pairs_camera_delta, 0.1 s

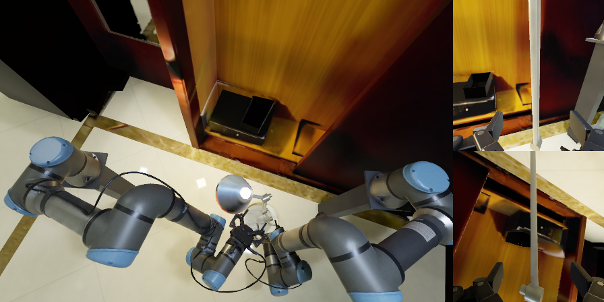R 201 358 1207, -6 -70 71, -95 25 17, 87. L 128 279 1016, 60 -59 55, 79 54 -29, 88. Camera 1545, 1 -37 -93

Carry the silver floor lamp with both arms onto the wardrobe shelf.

R: position x=+0 y=+0 z=+0 grip=+1 | L: position x=+5 y=-2 z=+9 rotation rx=-0.2 ry=+1.2 rz=-2.1
